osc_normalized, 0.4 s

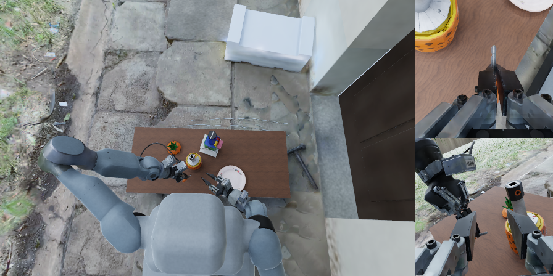R 242 -18 370, 55 81 -20, 77 -58 -26, 34. L 250 81 280, 1 -50 -87, -79 -53 30, 4. Camera 70 -38 1529, 31 1 -95, 3 -100 0

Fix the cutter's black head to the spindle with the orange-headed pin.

[-0.002, -0.001, -0.003, 0.004, 0.000, -0.002, 0.33, 0.040, -0.029, 0.150, -0.273, 0.081, 0.353, 1.00]
